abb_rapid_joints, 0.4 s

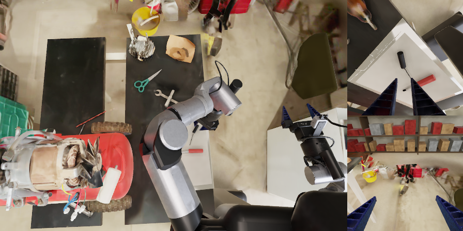R joints 10 -19 5 -135 -11 40 -81, 442 -217 139, 96 15 -25, 15 -99 -2, 103. L joints -101 53 -99 -88 108 79 72, 349 188 77, -19 13 -97, -58 -81 1, 26. Camera 195 291 1008, 21 1 -98, 4 -100 0
T_ROB_R: MoveAbsJ [9.8,-18.8,4.8,-135.3,-10.9,39.9,-81.4], vmax, fine, tool0;
T_ROB_R: g_MoveTo 103.4;
T_ROB_L: MoveAbsJ [-100.6,52.9,-99.5,-88.5,108.0,79.3,71.6], vmax, fine, tool0;
T_ROB_L: g_MoveTo 25.6;

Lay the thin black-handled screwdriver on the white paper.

T_ROB_L: MoveAbsJ [-99.2,55.4,-97.6,-91.0,105.7,78.3,63.2], vmax, fine, tool0;
T_ROB_L: g_MoveTo 25.1;
